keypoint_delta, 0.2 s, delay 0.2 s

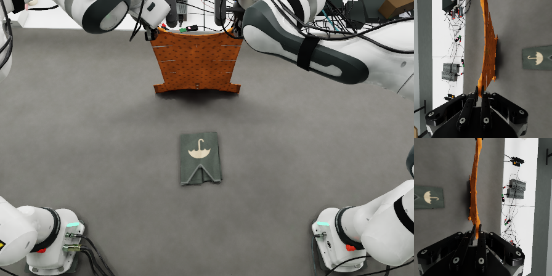R 105 583 618, -12 92 37, -2 -38 93, 11. L -144 586 611, 7 92 39, 9 39 -92, 12. Camera 1023, 3 92 39, 100 -3 0

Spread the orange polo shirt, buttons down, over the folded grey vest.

R483503573500490524499496502 L506502569495492521498499499
